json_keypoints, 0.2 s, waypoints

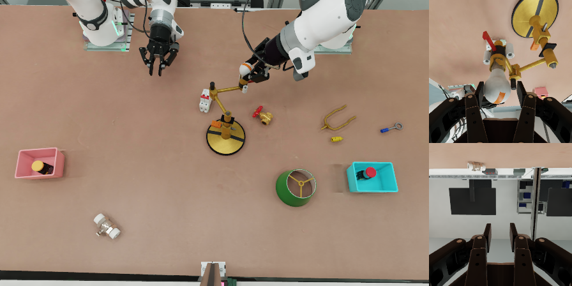R 328 -216 213, 99 -6 -12, 6 100 0, 29. L 375 103 294, -7 -55 -83, 99 -17 2, 55. Camera 889 6 1027, -34 -1 -94, -1 100 0
{"right": {"points": [208.6, -208.9, 226.8, 326.2, -240.1, 212.7, 329.0, -191.2, 212.6]}, "left": {"points": [384.0, 169.4, 393.2, 412.3, 96.6, 294.6, 337.9, 109.1, 292.9]}}

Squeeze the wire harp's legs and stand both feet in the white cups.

{"right": {"points": [208.8, -209.0, 226.9, 326.4, -240.2, 212.8, 329.1, -191.1, 212.7]}, "left": {"points": [385.3, 218.7, 421.4, 418.3, 152.9, 318.2, 337.1, 162.4, 318.5]}}
